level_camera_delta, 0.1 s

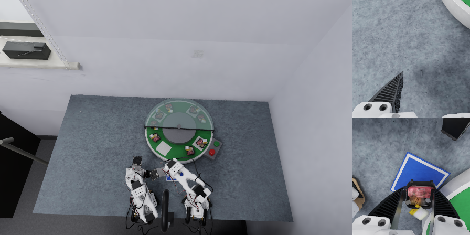R 1 921 197, 5 100 -1, -38 3 92, 36. L -172 933 215, -25 78 57, 96 28 5, 113. Camera 974, 2 89 46, 100 -2 0

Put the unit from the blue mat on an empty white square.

R498492502501500501488
